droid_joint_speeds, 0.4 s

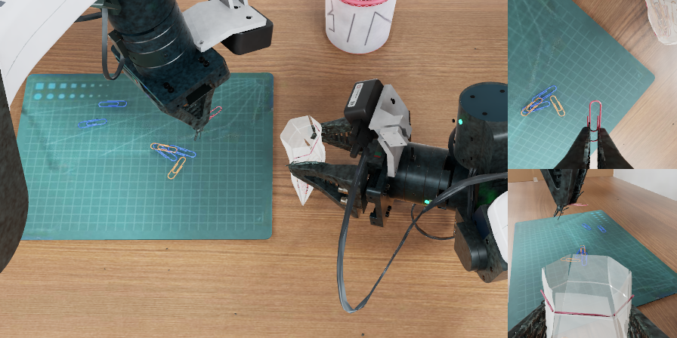R joints 13 123 40 63 -56 -15, 369 -16 70, 32 93 -19, 94 -33 -2, 48. L joints -17 121 106 -74 13 35, 384 97 114, -7 -22 -97, -76 -62 20, 7. Camera -22 7 715, 50 5 -87, 4 -100 -3

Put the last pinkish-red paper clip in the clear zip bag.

[0.00, 0.00, 0.00, 0.00, 0.00, 0.00, 0.54, -0.15, -0.11, -0.07, 0.15, 0.21, -0.85, 0.97]
